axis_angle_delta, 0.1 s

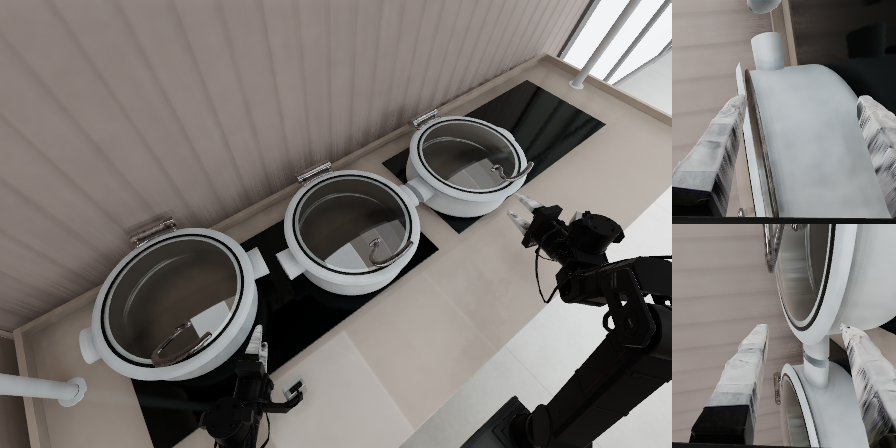R 362 -604 159, 93 -28 -24, -23 7 -97, 50. L 444 52 87, 78 -57 -25, -21 15 -97, 70. Camera 239 2 768, 45 -30 -84, -55 -83 0

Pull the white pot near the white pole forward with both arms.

right position: -0.3 3.9 -0.2; rotation: 0.29 0.53 0.80 1.9; gripper: 5.1
left position: -1.1 2.1 0.7; rotation: 0.19 0.38 0.91 2.7; gripper: 7.0
